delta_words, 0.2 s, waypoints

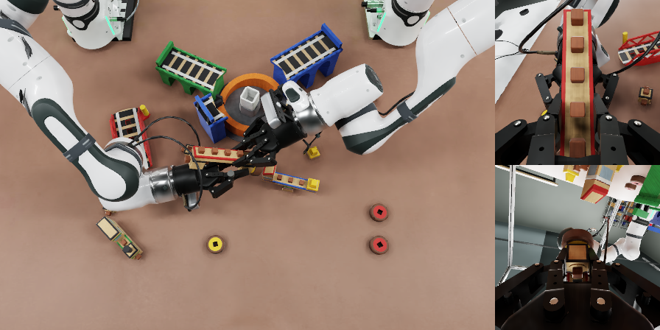R -25 858 296, 98 -3 22, -20 27 94, 32. L -35 815 306, -82 48 -30, -19 26 94, 32. Camera 1059, -1 94 33, 100 1 0

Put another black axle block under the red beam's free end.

R down 1 tipaway 1 ccw 1 tipright 4 close 32 L left 1 down 2 tipaway 0 close 32
